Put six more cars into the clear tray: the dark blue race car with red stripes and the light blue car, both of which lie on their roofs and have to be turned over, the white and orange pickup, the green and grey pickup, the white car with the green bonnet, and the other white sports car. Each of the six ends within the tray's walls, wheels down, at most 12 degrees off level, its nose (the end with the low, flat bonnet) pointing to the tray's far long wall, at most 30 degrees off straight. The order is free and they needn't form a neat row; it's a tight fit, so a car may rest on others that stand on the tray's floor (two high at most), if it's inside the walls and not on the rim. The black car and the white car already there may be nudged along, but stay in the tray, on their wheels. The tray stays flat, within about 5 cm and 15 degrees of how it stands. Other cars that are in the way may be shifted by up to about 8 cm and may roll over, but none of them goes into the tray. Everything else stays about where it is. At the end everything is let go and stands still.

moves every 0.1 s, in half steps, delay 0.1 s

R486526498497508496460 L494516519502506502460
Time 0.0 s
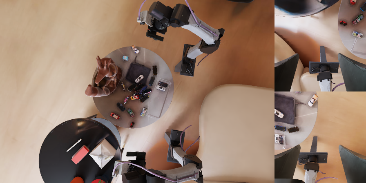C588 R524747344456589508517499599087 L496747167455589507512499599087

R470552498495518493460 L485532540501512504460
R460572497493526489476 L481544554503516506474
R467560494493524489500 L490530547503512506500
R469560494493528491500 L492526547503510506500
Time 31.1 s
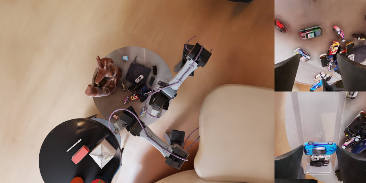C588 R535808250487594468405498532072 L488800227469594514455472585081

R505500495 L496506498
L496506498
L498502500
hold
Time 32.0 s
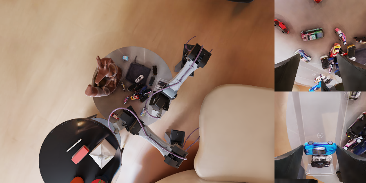C588 R535811249488594469405499532072 L487801226471596505452481586081

R500554502511498493490 L480538485470490496500
R500544502509500495490 L488540486480492499500
R502536502506500497490 L493538489490496501500
R501520506504498499490 L497522492
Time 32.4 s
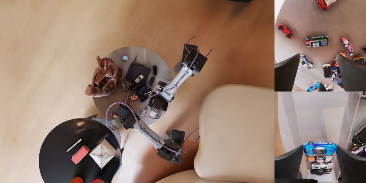C588 R535819249491596475405500532072 L484807225473596494449491585081

R506512513506498497490 L503516490
R506508515506498497490 L510518485495498495500
R504508515506498499490 L512518487495498495500
R503506510504498499514 L512518487495500495500
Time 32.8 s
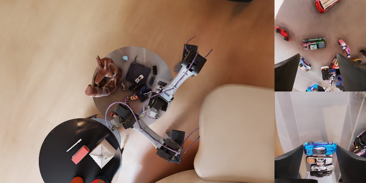C588 R535820250492597476405500532072 L483807226471596494449490585081

R503504510504498499506 L512516487497500496500
R503504508504498499505 L512516487
R503504508 L509512491
R503504508 L503504494
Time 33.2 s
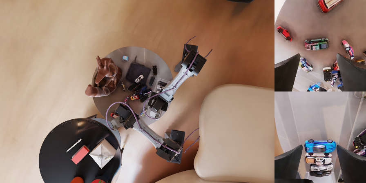C588 R535820250492597476405500532077 L484809225473596493448492585081

R501504506
R501504506
R501504506
R500490502498500502500
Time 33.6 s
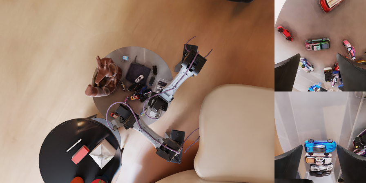C588 R535820250492597476405500532077 L485809224473596492448493585081

R498476500496500503500
R498462502493500505500
R498448500489500509500
R495426493482502512500
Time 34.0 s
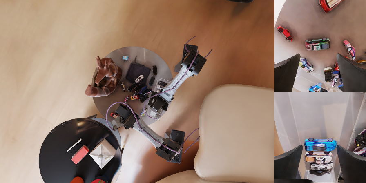C588 R536819251493597478405500531077 L485809224473596492448493585081

R495412493480502516500
R491402493480506514500
R485402492483510510500
R478406485483514510500
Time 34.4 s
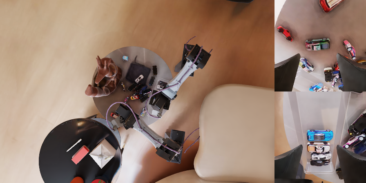C588 R537808252489596474405498531077 L485809224473596492449493585081

R476424479483512510500
R484450498485520506500
R490470517490526503500
R493478527492530501500
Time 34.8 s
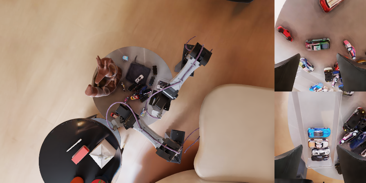C588 R535803251487595472406497535077 L485809224473596492449493586081

R496484532494530499500
R498492530496528498500
R496494528496528498500
R495494528496528498500
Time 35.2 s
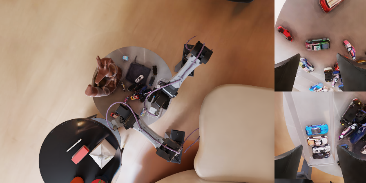C588 R535803254485595473411498546077 L485809224473596492449493586081

R495494528496528499500
R495494528496528499500
R497492524494526499500
R496490518494520501500
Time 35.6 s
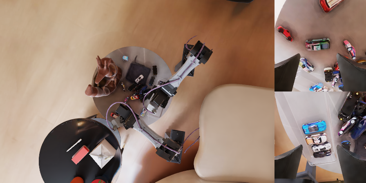C588 R534804257484596476415499553077 L485809224473596492449493586081

R497488512494514501500
R497486510494510503500
R497486508494510503500
R497486508494508503500
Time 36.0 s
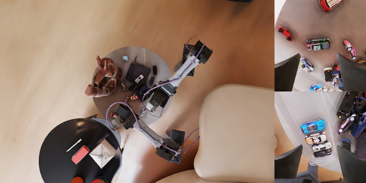C588 R534804258484596476418500557077 L485809224473596492449493586081

R497488506494508503500
R498494502496504501500
hold
hold
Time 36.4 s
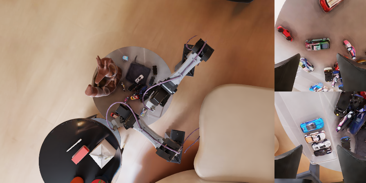C588 R534802259482595475420500559077 L485809224473596492449493586081

hold
R496502516500516498500 L503522506501494494500
R492502533498532498500 L507546511502490488500
R488500545499544496500 L505562507498490488500
R488496547496550498500 L504572499492490487500
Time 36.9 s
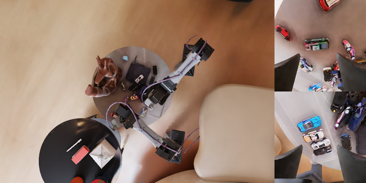C588 R533803263480595477428502569077 L485812225475597493447492585081

R488496545496552498500 L503566494489492489500
R490498547499552496500 L503556494491494491500
R488500547499552496500 L501544496493494493500
R490500549499552496500 L501536496495496495500
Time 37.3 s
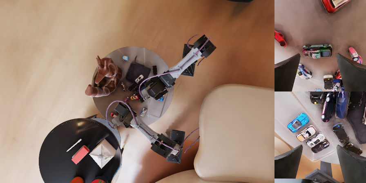C588 R531803270476595480446504584077 L485818225479597490446497584081

R494500550499552494500 L501530496495496495495
R494500550499552494500 L501524496494496497495
R494502550499552494500 L503524494495496495460
R493502552501554494500 L503522494495496495460
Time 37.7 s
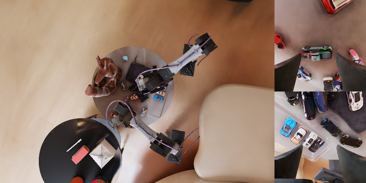C588 R529803279473595486474507596077 L485819225480597490446497584067

R493502552501554494500 L501522494494496497460
R492500549501552494500 L503522494494496497460
R493502552499552494500 L501522494494496497460
R494502550499552494500 L501522494495496495490
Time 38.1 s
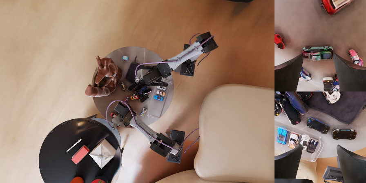C588 R527803287473596493503508600077 L485819225480597490445497584066

R498502534501536496500 L501520494495496495490
R498500528501532496500 L503510492496498498490
R498500528501530496500 L505500493
R498502532502530496500 L507494493
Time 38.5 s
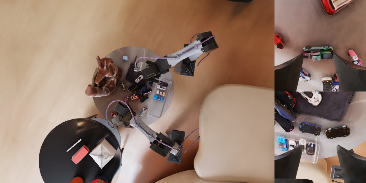C588 R526803291474596496520510597077 L484819226480597490445497583066

R499502524502522496500 L505492493498498500490
R504502517502512496500 L503486494
R505502509502506498500 L502480496499500504490
R505500507 L502474496
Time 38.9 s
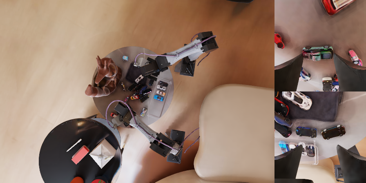C588 R526803294474597498531510594077 L485819225480597489444497583066

R505500505 L501468496501500506490
R503500504 L499464496503500506490
R501500504 L496466498503500506490
L498466498503500506490
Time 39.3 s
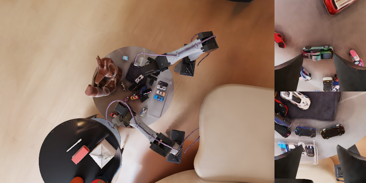C588 R526803295475597499532509594077 L485819225480597489444498583066

L498466500503500506490
L498466500503500506490
L498466500503500506490
L496470499503500506490
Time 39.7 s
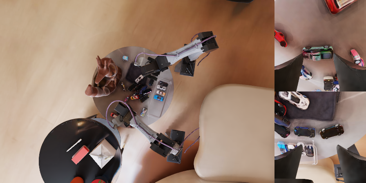C588 R526803295475597500532509594077 L485818225480597489444498583066

L496482499
L498494498
hold
hold
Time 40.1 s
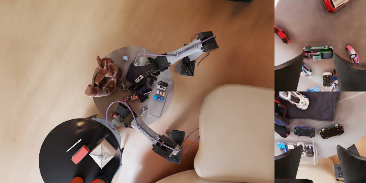C588 R526803295475597500532508594077 L485815225478597490444496583065

L495472505501504504490
L493442511503508506490
L484422518505510509490
L491430521505522511490
L510454517503536506490
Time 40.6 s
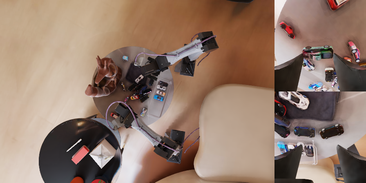C588 R526803295475597500532508594077 L485808225478597490446496584065

L524474517499548504490
L528486520499554504490
L530494520499558504490
L534494520498560502490
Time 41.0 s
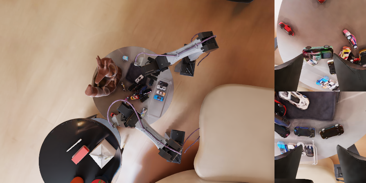C588 R526803295475597500532508594077 L489804227472596495466495594065

L538492521498560500490
L535492523500562500490
L535494523500562500490
L535494523500562500490
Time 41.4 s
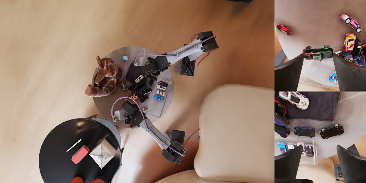C588 R526803295475597500532508594077 L494803228471596501493497600065

L537494523500562500490
L537496523500562500490
L537496523500562500490
L537496523502562500490
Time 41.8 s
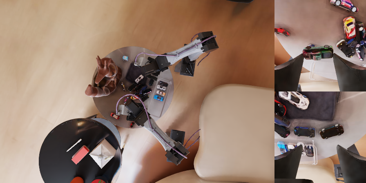C588 R526803295475597500532508594077 L499802230471595507517498598065

L537496525502562500490
L537496525502562500490
L539496525502564502490
L539498525500564500490
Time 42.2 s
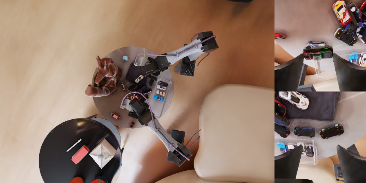C588 R526803295475597500532508594077 L504801232473595514544500590064

L539498523500564500490
L537498525502562500490
L542500521500562500490
L544498520500562498490
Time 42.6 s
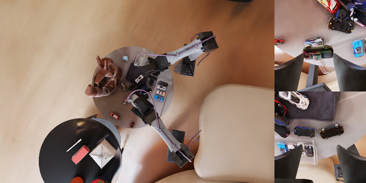C588 R526803295475597500532508594077 L509801234476595519567502574064

L542500519500562498490
L542500521500562498490
L542502521500564498490
L544502522500564498490
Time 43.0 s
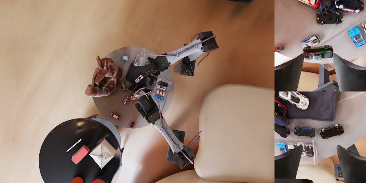C588 R526803295475597500532509594077 L514800236481595523585504553064

L544502520500564498490
L544502520502562498490
L544502520502562498490
L544502520502562496490
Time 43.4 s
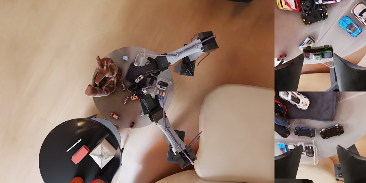C588 R526803295475597500532509594077 L520800238487596526596506527064

L544502522501564496490
L544504522501564496490
L543506524502562498490
L543508524502562498490
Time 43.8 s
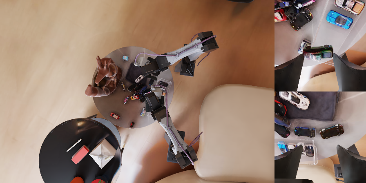C588 R526803295475597500532509594077 L525801240494596527600507495064

L536518521502550496490
L528524518503538494490
L520528515503528494490
L518528516503522494490
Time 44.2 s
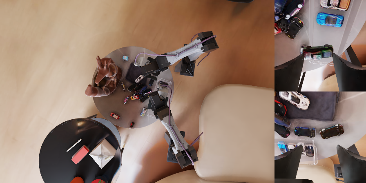C588 R526803295475597500532509594077 L528802241498596527597508478063

L520530517501520492490
L518526514501516492490
L519530510499512490469
L519534506499510490474
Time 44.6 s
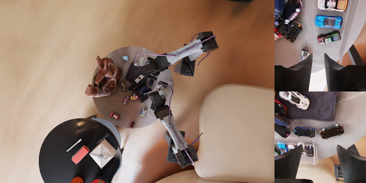C588 R526803295475597500532509594077 L529803241498596528596510473018

L519536506499508490489
L500500500500500500500
L500500500
hold
